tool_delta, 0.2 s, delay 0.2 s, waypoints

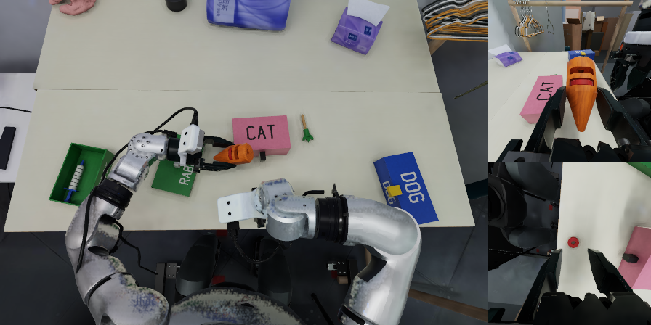R 48 599 62, -9 100 -1, -15 0 99, 38. L -10 555 173, 98 19 -5, -4 -3 -100, 40. Camera 691, 3 96 27, 100 -3 0

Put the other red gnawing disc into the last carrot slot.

R485500531500487502500 L500500501500500500460
